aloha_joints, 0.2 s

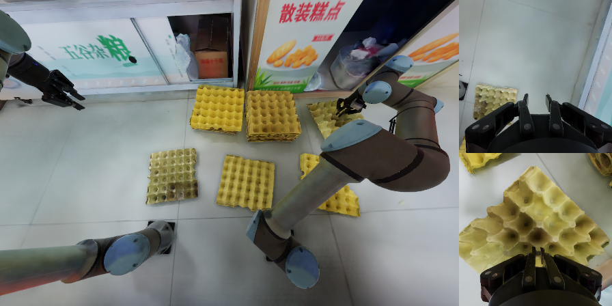R joints 53 -38 50 -103 -91 -4, 728 -697 77, -1 0 -100, 54 84 -1, 13. L joints 104 -77 72 -85 -91 85, 539 569 352, 0 -1 -100, 95 33 0, 44. Camera 206 -63 759, 33 4 -94, 5 -100 -2
[1.808, -1.339, 1.252, -1.486, -1.580, 1.485, 0.50, 0.918, -0.657, 0.880, -1.799, -1.585, -0.071, 0.15]

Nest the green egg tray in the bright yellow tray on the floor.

[1.808, -1.339, 1.252, -1.486, -1.580, 1.485, 0.49, 0.885, -0.729, 0.984, -1.839, -1.579, 0.027, 0.00]
